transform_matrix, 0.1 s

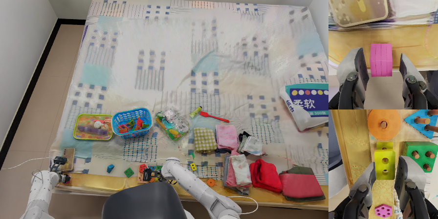R 324 -34 67, 3 28 -96, 99 -12 0, 27. L 364 539 43, 27 -4 -96, -16 -99 -1, 46. Camera 55 -38 1428, 47 -3 -88, -6 -100 0
right matrix: 0.120 0.992 0.031 0.324 0.951 -0.123 0.283 -0.034 0.284 -0.004 -0.959 0.067; gripper: 0.027
left matrix: 0.947 -0.165 0.275 0.364 -0.160 -0.986 -0.041 0.539 0.278 -0.005 -0.961 0.043; gripper: 0.046

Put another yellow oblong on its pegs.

right matrix: 0.117 0.993 0.030 0.324 0.952 -0.120 0.281 -0.033 0.283 -0.004 -0.959 0.063; gripper: 0.020
left matrix: 0.947 -0.164 0.276 0.362 -0.159 -0.986 -0.041 0.528 0.279 -0.005 -0.960 0.051
